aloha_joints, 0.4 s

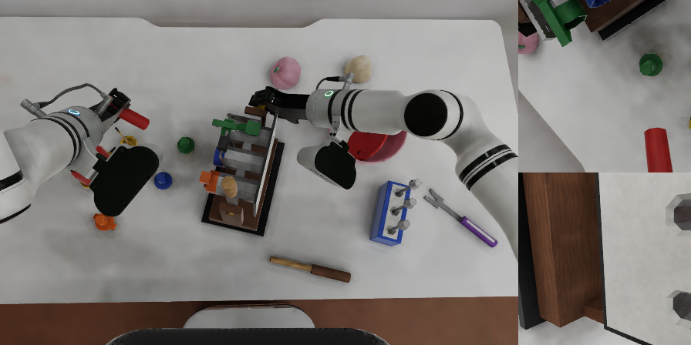R joints 41 106 -115 -54 82 41 206, 461 -21 115, 37 62 -69, 17 69 70, 20. L joints -39 -77 134 113 -31 -72 56, 415 205 189, 57 -3 -82, -61 66 -44, 21. Camera 149 3 782, 27 -3 -96, -1 -100 3
[-0.683, -1.345, 2.347, 1.964, -0.539, -1.250, 0.984, 0.36, 0.715, 1.846, -2.001, -0.947, 1.426, 0.711, 3.596, 0.34]

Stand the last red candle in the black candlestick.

[-0.883, -1.663, 2.692, 1.851, -0.136, -1.767, 0.950, 0.00, 0.715, 1.846, -2.001, -0.947, 1.426, 0.711, 3.596, 0.00]
